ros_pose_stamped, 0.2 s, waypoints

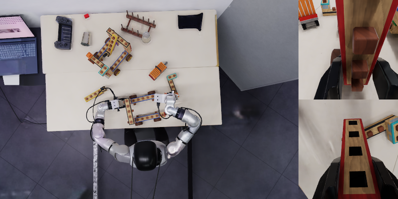R 307 -160 158, 17 -10 -98, 98 -11 18, 31. L 301 108 76, 13 -95 -27, -99 -13 0, 31. Camera 240 -24 1505, 5 -1 -100, -9 -100 0
right_pose: {position: {x: 0.3073, y: -0.1599, z: 0.1579}, orientation: {x: 0.743, y: 0.662, z: 0.029, w: 0.092}}
right_gripper: {position: 0.0312}
left_pose: {position: {x: 0.3012, y: 0.1083, z: 0.0764}, orientation: {x: 0.601, y: -0.525, z: 0.454, w: 0.397}}
left_gripper: {position: 0.0312}

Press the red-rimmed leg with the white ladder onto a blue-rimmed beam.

right_pose: {position: {x: 0.3218, y: -0.1244, z: 0.1303}, orientation: {x: 0.674, y: 0.729, z: -0.068, w: 0.096}}
right_gripper: {position: 0.0000}
left_pose: {position: {x: 0.3011, y: 0.1084, z: 0.0764}, orientation: {x: 0.601, y: -0.524, z: 0.454, w: 0.397}}
left_gripper: {position: 0.0000}
